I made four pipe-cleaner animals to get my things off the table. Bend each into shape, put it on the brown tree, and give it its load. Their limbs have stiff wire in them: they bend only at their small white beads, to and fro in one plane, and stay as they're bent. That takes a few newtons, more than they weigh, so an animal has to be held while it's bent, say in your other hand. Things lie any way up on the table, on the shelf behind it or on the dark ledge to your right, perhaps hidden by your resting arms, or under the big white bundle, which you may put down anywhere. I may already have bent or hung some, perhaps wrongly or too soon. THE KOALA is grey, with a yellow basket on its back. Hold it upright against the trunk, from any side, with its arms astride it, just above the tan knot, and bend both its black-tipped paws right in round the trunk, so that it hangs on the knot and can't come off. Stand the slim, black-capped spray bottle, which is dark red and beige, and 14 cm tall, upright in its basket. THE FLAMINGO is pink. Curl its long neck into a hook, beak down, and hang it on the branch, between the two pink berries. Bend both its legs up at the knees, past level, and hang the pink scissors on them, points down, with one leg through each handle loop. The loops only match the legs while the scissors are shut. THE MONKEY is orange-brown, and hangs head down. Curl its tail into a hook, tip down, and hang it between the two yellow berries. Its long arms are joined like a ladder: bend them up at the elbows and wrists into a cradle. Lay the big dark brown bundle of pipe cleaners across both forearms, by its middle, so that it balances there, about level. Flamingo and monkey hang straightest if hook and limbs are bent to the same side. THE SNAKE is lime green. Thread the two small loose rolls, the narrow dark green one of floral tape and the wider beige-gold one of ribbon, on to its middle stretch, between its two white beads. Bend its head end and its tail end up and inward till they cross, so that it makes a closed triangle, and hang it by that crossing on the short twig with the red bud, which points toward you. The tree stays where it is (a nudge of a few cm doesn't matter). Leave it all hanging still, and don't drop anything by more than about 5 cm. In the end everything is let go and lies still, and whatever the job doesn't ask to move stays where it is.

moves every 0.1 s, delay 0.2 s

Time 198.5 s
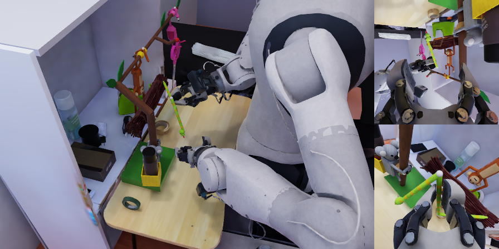C544 R487680466407527475465456583009e581641550 L500688420468555577406492466084e560618312

L488509479493504503500
L482512476491506503500
L475514472489507504500
L482507483493504503500
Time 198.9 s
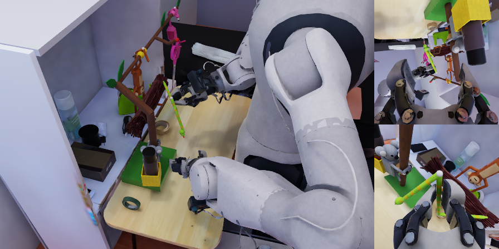C544 R487680466407527475465456583009e581641550 L496692410471562572405485475084e555611309

L480509487493505502500
L477515486491507502500
L468518483489507503500e488518508
L479511490493504502500
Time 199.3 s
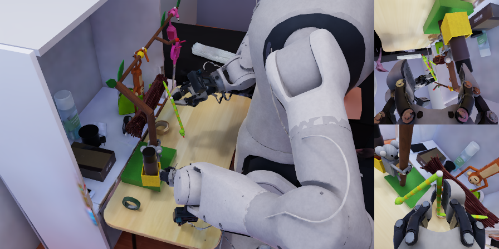C544 R487680466407527475465456583009e581641550 L489697403475570567403479485084e549611310

L477512495494504502500
L476519495491506501500
L468520494490506501500
L477512497494504501500
